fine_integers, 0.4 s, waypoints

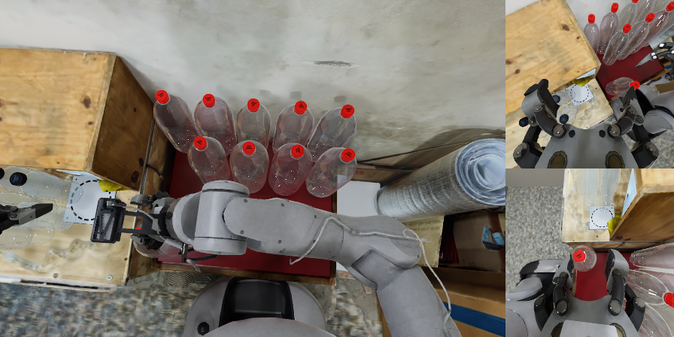R 275 271 372, 1 77 -64, 100 -1 0, 61. L 320 442 466, 66 -39 -64, -50 -87 1, 121. Camera 227 38 974, 27 1 -96, 5 -100 0
27498,27097,37154,-17094,-16931,-8051,6104,31956,44171,46598,25690,-6822,11959,12060

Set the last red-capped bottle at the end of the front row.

24955,28419,36173,-16568,-17420,-7754,6184,31950,44192,46576,25685,-6826,11962,12060
